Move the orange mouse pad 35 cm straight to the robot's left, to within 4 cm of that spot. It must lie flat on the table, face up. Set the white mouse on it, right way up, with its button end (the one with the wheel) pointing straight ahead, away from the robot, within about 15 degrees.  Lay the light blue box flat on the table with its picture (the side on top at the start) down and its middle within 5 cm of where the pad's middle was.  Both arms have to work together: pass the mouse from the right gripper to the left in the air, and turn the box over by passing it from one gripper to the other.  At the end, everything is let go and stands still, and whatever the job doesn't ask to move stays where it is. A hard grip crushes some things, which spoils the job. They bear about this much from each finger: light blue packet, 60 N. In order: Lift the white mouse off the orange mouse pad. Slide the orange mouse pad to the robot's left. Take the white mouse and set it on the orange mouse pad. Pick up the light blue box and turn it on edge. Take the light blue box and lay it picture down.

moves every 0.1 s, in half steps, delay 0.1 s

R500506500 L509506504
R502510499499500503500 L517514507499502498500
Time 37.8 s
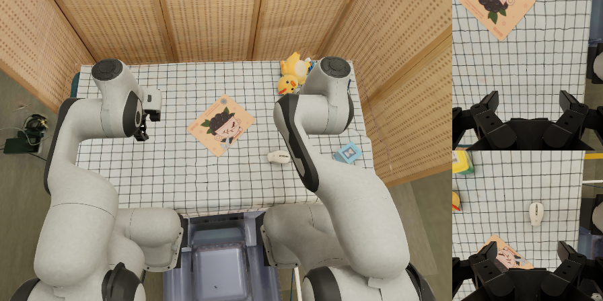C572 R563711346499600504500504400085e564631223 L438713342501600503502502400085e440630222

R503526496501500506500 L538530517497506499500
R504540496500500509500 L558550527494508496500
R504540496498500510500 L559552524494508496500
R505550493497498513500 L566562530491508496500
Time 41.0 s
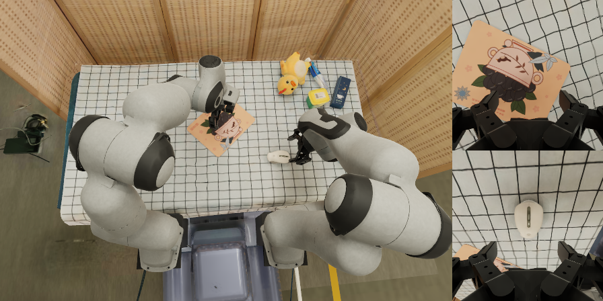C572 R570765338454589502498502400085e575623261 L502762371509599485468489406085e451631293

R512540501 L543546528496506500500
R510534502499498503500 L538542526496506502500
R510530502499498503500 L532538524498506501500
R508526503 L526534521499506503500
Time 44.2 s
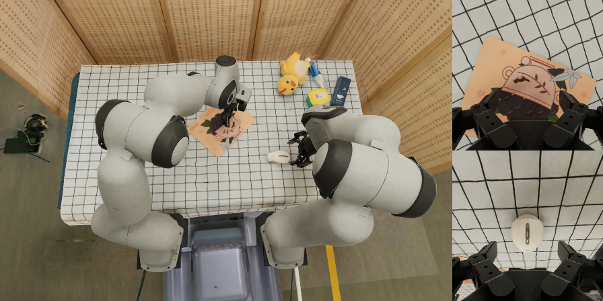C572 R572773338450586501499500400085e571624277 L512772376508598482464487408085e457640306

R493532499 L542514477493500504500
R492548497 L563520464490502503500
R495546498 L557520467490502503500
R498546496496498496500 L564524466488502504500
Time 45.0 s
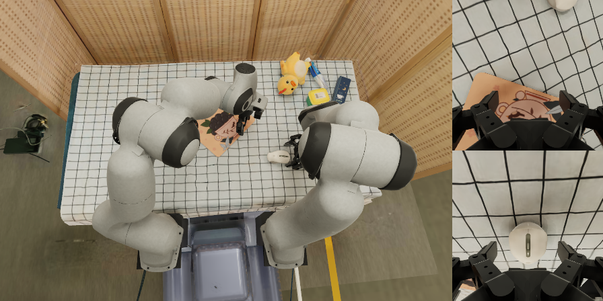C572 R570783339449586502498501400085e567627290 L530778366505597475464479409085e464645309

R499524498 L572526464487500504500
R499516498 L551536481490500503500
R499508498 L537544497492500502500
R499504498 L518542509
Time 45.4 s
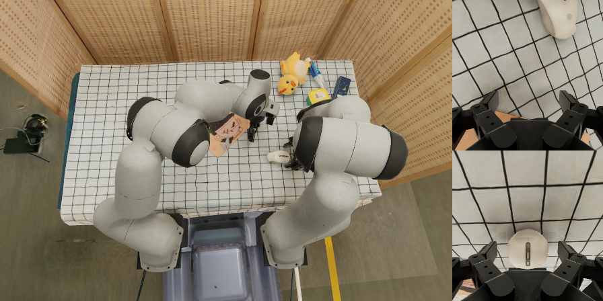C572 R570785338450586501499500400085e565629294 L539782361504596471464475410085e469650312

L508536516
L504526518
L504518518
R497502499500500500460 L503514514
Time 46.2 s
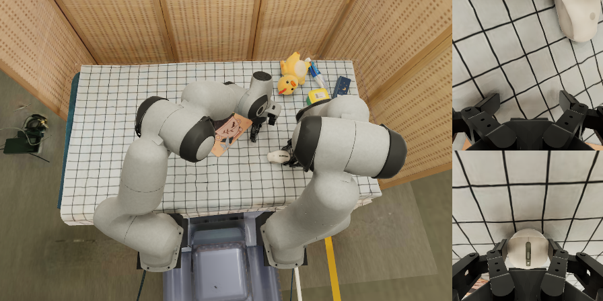C572 R569785339450586501499500400054e565629294 L542789364504595470465473410085e471656316

R504502498499502498460 L469504518
R504502498499502498460 L456502520
R504502498 L448502521
R504500498 L439500521
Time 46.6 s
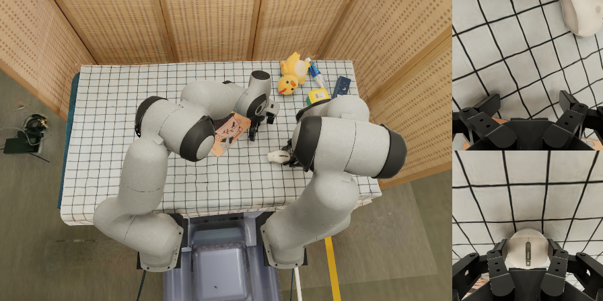C572 R569785339450586501499500400054e565629294 L539790367504595470466473410085e471657317

R504498498 L433498518498502501500
R504490498 L429498515498500501500
R504482498 L428496512
R504470498 L426494508497500499500
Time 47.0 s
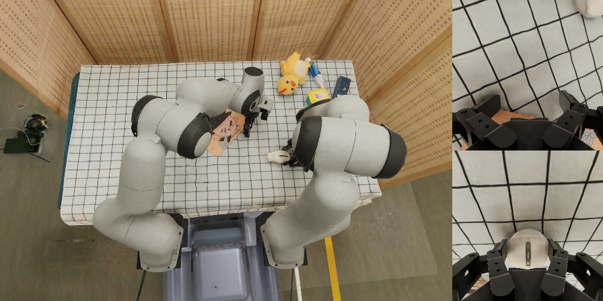C572 R569785339450586501499500400054e565629294 L533790371504595471468473409085e468657318

R504458498 L426492508
R502442499 L425488506497500499500
R500430500 L426486503
R495418498 L426486499499500498500
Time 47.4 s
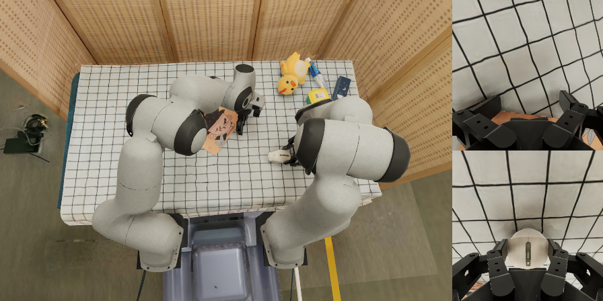C572 R570782339451587498500498400054e567627289 L524791374504595470470473409085e465656319

R487412497505502502490 L425486497499498498500
R477410498505500502490 L425486493
R469412500506500504490 L426486490499496498500
R460418504504498504490 L427488487
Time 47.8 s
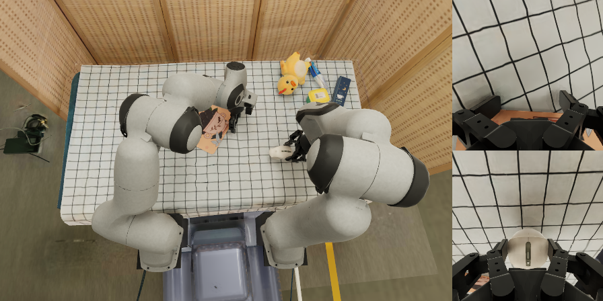C572 R569774341452588498501499400054e570624279 L517791376504595470471472408085e462654319

R452424506503496505490 L427488483498496496500
R452434506502494504490 L428488480498496496500
R454444507501494502490 L428488478500494496500
R469460500 L445488478500496496500
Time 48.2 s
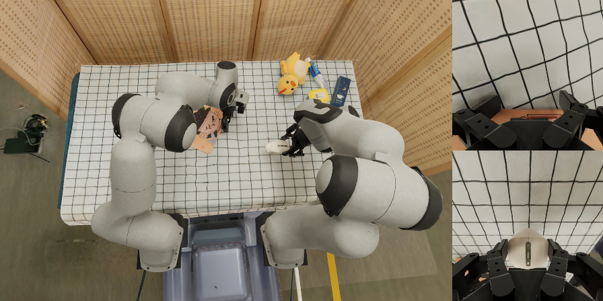C572 R563765344450587498504501400054e572623269 L509791377505595470474472407085e459652318

R475466499500496500490 L448488477500496496500
R479468499 L453488477497496495500
R482470500497496499490 L455488478497496495500
R484470499 L462488478497498495500
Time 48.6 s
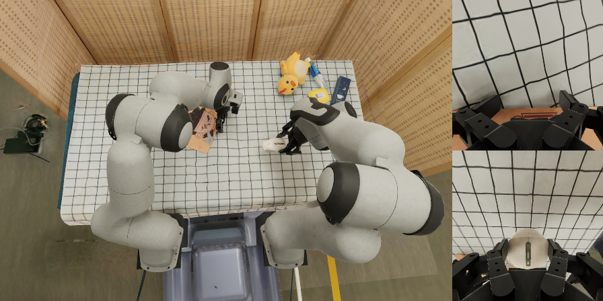C572 R560762345450587498506501400054e572622266 L503790376505596471476473407085e456650317

R487472500 L465490479499498494500
R487474500 L468490480499498494500
R486474498 L467490478499496494500
R486474498 L465490479497496495500
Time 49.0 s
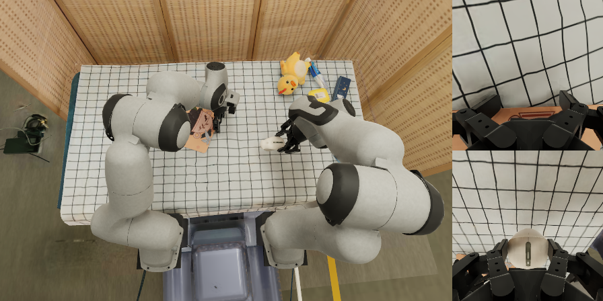C572 R558761346450587497507500400054e572622266 L500790376505596471477473407085e455649317

R486474498500498500490 L468488480497496495500
R487474497 L470488479497496495500
R489474496 L475488481499498494500
R491476496 L481488480498498492500
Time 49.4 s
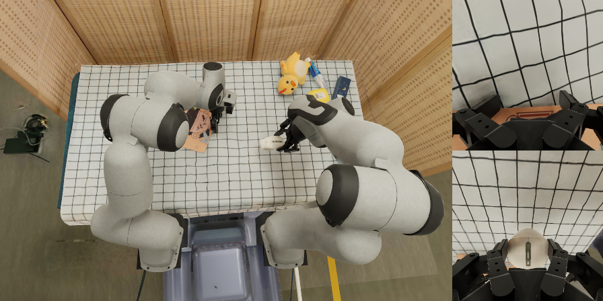C572 R557760346450587496508501400054e572622266 L497790376505596471479473406085e454649317

R493478495 L483490479498500492500
R493480495 L486490480498500492500
R492480493 L486490480498498492500
R492480493 L486490480497498495500
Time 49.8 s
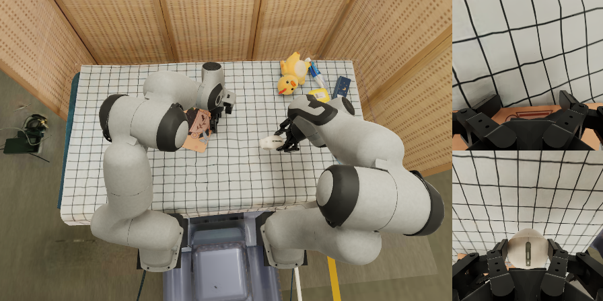C572 R557760347450586497508501400054e572622266 L496790376505596471478473406085e454649316

R492480493 L486490480497498495500
R492480493 L486490480497498495500
R492480493 L486490480497498495500
R493482495 L486490480497498495500
R494486496 L487490482497498495500
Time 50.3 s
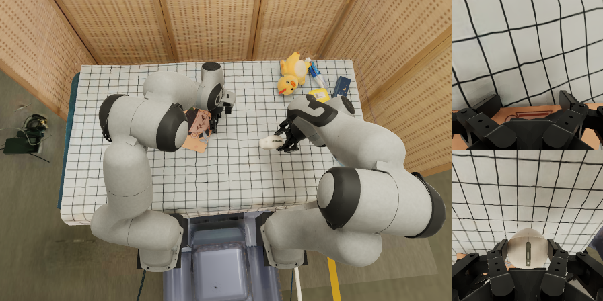C572 R557758346450587496509500400054e572622264 L496790375506595471479473406085e454648316

R497494495 L490492485
R500500491 L495496489
R502504490 L499500494
R502506490 L502502495
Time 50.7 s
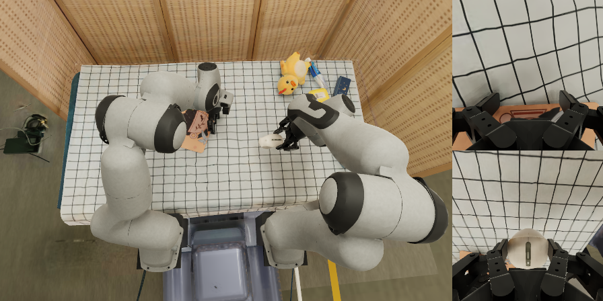C572 R556757347450587496509501400054e573622262 L494789374507595470479472406085e453647315

R500506491 L503504496
R501504493 L503504496
R501504493 L503504496
R501504493 L503504496
R501504493 L503504496
R501504493 L503504496
R501504493 L503504496
R502502495 L503504496
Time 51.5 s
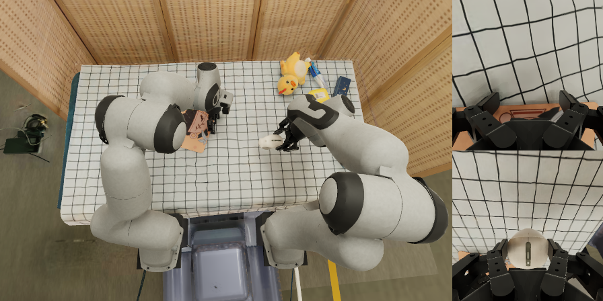C572 R556757346450587496509500400054e573622262 L494788374508595470479473406085e453646314

L503504496
L502504499
hold
hold
